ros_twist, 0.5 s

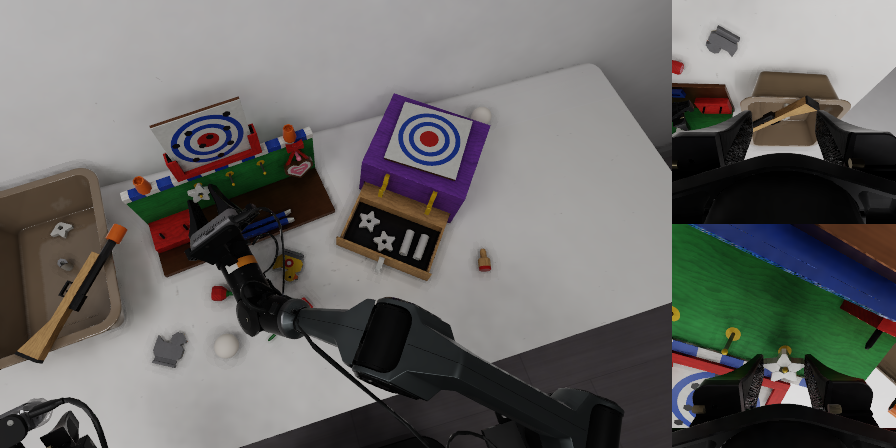R 510 114 99, 97 22 5, -18 90 -40, 40. L 199 331 209, 61 12 -79, -17 99 2, 55. Camera 130 -7 767, 37 -11 -92, -30 -96 0

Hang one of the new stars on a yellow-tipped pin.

right_twist: {linear: {x: 0.002, y: -0.001, z: -0.001}, angular: {x: 0.00, y: 0.00, z: 0.00}}
right_gripper: {position: 0.034}
left_twist: {linear: {x: 0.000, y: 0.000, z: 0.000}, angular: {x: 0.00, y: 0.00, z: 0.00}}
left_gripper: {position: 0.056}
